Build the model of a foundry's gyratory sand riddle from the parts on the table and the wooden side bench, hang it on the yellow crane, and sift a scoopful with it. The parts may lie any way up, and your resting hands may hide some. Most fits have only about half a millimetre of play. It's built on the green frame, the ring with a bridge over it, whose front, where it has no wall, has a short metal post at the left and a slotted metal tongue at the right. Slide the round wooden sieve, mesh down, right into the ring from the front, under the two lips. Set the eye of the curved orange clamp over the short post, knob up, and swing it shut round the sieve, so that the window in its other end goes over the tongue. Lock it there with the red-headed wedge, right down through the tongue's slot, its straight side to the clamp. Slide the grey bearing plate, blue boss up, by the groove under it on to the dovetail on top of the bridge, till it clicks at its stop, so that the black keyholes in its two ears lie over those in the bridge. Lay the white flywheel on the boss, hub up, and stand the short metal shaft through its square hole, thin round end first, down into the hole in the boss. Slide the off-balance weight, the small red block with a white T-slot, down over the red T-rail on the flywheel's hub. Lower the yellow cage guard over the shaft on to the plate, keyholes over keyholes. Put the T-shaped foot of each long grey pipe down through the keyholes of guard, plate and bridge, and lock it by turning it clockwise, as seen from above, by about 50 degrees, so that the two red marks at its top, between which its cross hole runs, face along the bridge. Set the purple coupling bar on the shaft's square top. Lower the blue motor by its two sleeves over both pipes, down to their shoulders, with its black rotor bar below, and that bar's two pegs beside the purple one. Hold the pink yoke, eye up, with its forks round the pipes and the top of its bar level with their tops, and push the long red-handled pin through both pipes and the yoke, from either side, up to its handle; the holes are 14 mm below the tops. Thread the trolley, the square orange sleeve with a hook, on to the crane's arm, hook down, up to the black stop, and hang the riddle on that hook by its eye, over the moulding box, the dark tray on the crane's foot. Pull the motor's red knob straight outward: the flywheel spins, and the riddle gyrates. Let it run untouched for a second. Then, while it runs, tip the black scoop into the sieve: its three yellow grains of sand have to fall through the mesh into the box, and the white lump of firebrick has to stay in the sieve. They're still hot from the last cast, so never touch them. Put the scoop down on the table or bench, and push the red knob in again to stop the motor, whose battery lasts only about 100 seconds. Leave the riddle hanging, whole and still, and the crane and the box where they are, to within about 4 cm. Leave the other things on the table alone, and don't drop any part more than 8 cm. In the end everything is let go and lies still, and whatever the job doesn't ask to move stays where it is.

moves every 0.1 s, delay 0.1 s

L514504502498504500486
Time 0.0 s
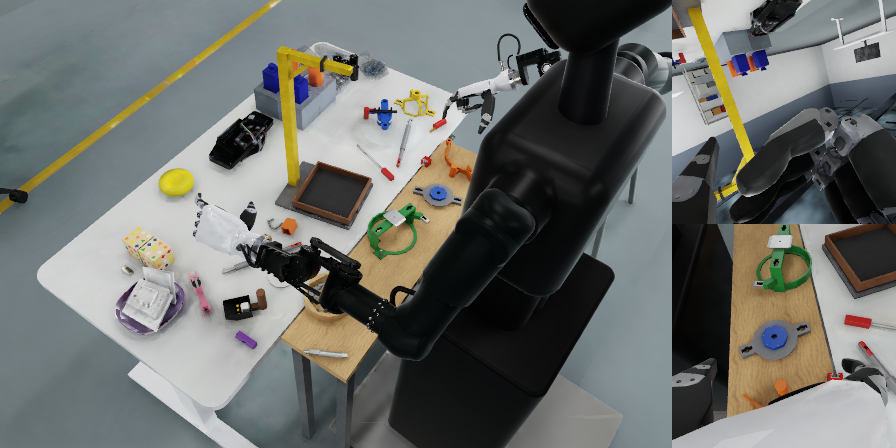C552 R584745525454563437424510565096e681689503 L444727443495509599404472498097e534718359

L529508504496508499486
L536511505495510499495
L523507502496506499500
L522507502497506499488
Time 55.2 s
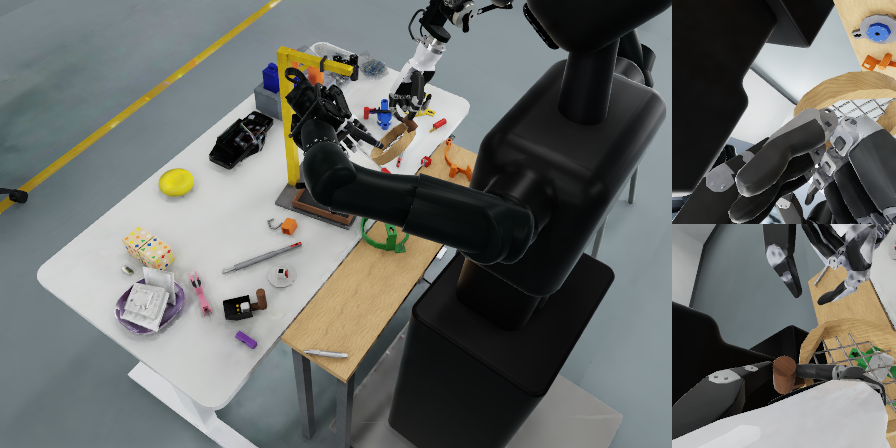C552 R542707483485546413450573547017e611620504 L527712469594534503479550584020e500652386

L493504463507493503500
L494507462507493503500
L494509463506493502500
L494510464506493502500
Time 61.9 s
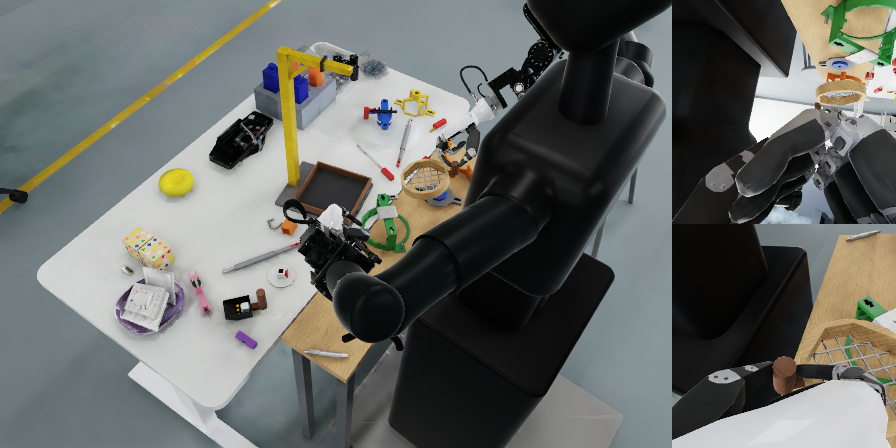C552 R575746487488549414405519524016e634656528 L518729426581539543447519583021e512652334

R506514494500497504490e511522502
R507512498
R504510496500499502490
R501510494501498504490
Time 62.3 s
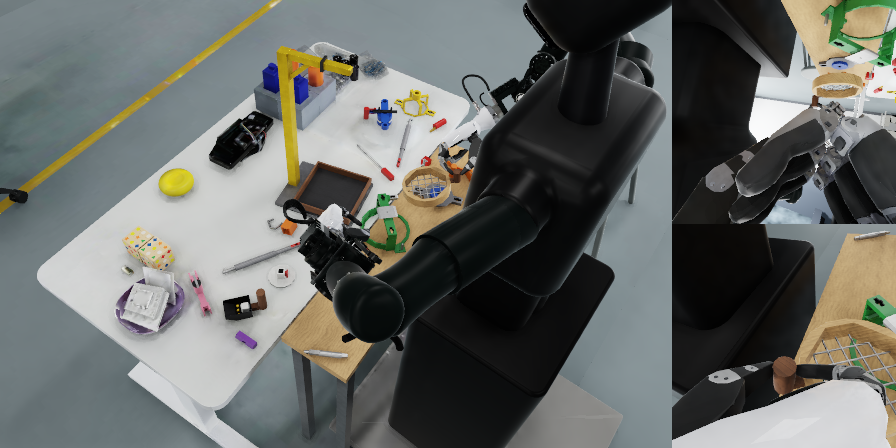C552 R577751485488549414403513521016e636663528 L518729426581539543447519583021e512652334

R503513492500497504490e509521499
R503513492500497504490e512522499
R508518494500499502490
R504514493500499503490
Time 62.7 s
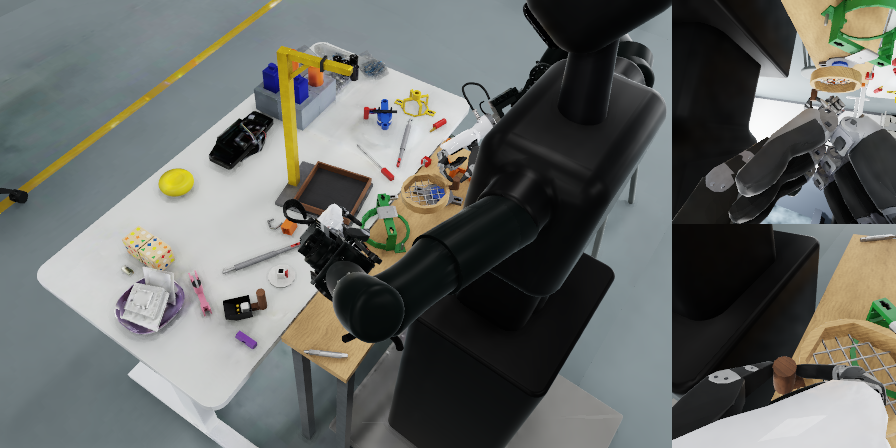C552 R577755483488549414402507517016e638670528 L518729426581539543447519583021e512652334

R501512490500498503490
R499512490500498503490e509519496
R498511489500497503490e512521495
R504515491500499500490
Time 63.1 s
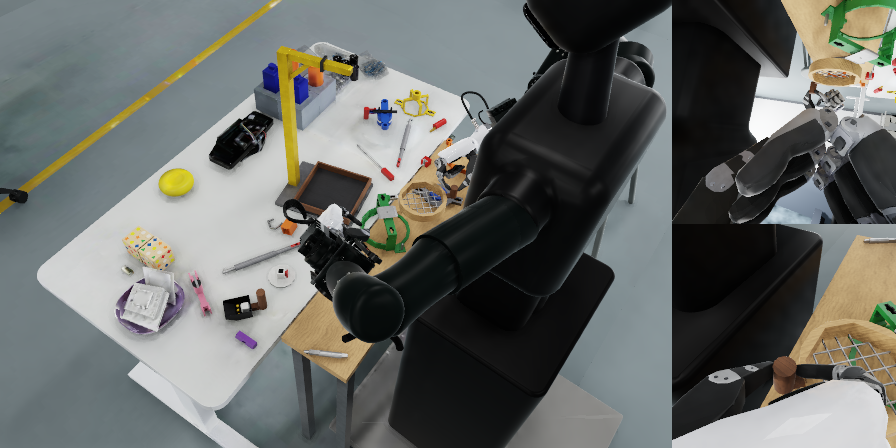C552 R576760479488550414401501514016e638676527 L518729426581539543447519583021e512652334

R500512491500499501490
R495509490
R495508490500499502490e506517494
R493508493e509517494
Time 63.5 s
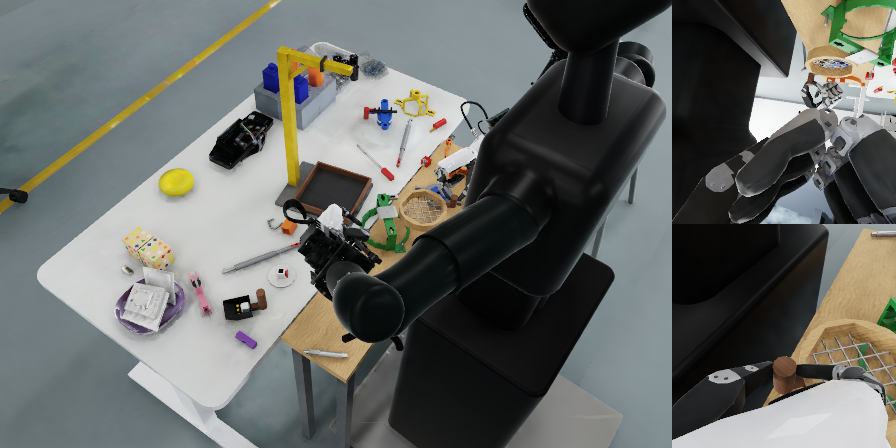C552 R576764476489550414401499513016e639682525 L518729426581539543447519583021e512652334

R498513496
R498508497
R496505497
R494505499e504510495
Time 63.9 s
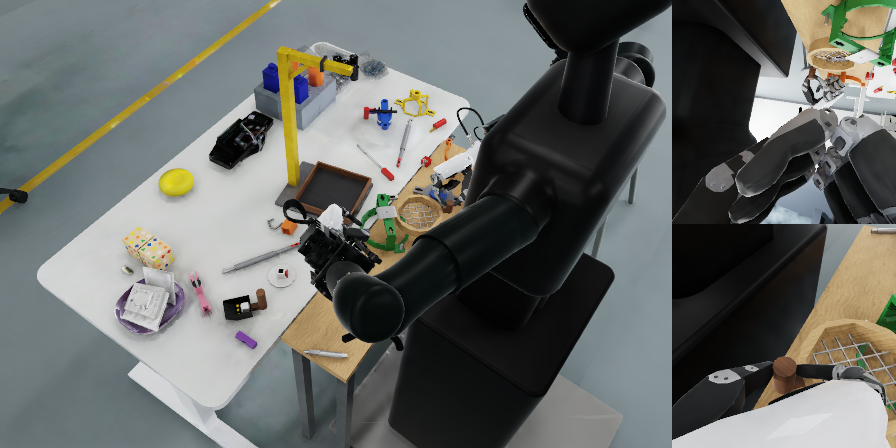C552 R574768475489550414401499513016e640687524 L518729426581539543447519583021e512652334

R494504498e506511495
R499507498
R497506498
R495504498
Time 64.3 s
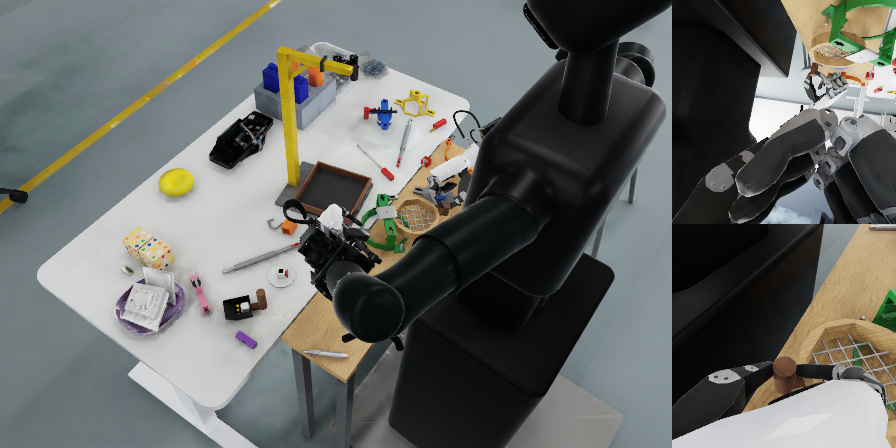C552 R572770475489550414401499513016e641690522 L518729426581539543447519583021e512652334

R495504498
R496502499
R496501499e505506496
R496500498e506507496
